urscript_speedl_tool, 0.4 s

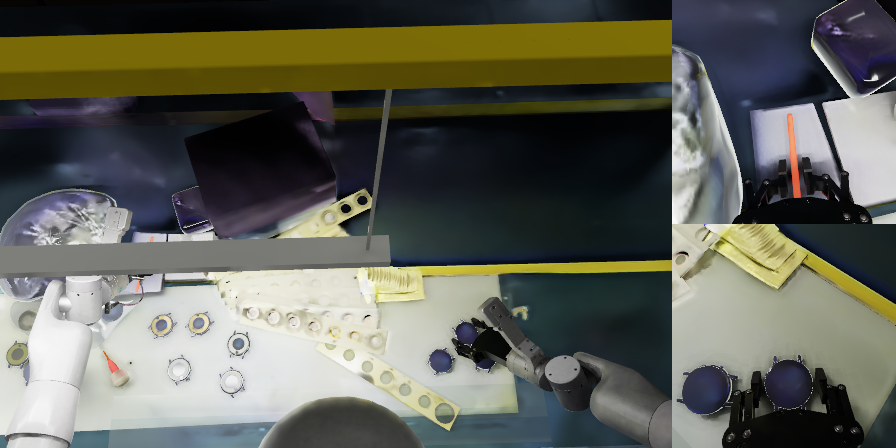R 275 1165 254, -48 72 50, 72 0 69, 56. L -435 1165 419, 6 81 58, 99 0 -11, 16. Camera 1181, 0 92 40, 100 0 0

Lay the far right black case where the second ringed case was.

speedl(in_tool([0.030, 0.001, -0.034, 0.00, 0.00, 0.00]), a=5) # right
rq_move(54) # right
speedl(in_tool([0.026, 0.000, -0.039, 0.00, 0.00, 0.00]), a=5) # left
rq_move(198) # left
